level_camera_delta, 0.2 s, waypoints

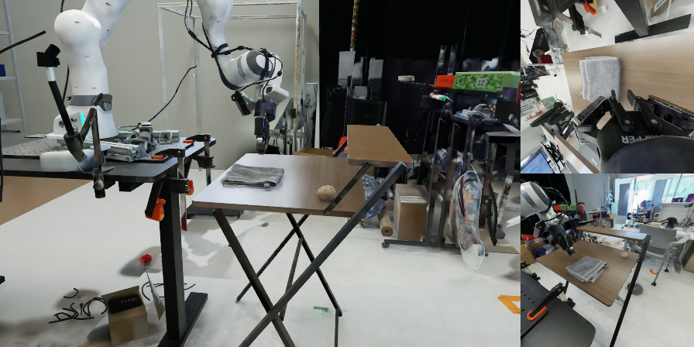R 1 251 1294, -12 85 -52, 18 53 83, 33. Camera 328, 0 25 97, 100 0 0

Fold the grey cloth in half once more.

R501525491488500502498
